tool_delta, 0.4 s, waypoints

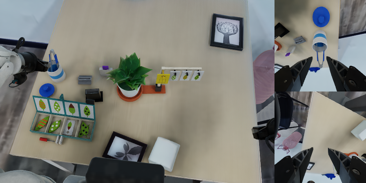R 409 771 239, -8 94 33, -98 -1 -22, 43. L -379 829 535, 23 82 53, -92 0 40, 41. Camera 988, 0 90 43, 100 0 0

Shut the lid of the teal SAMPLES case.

R501500499499501501499 L493501475500500501501
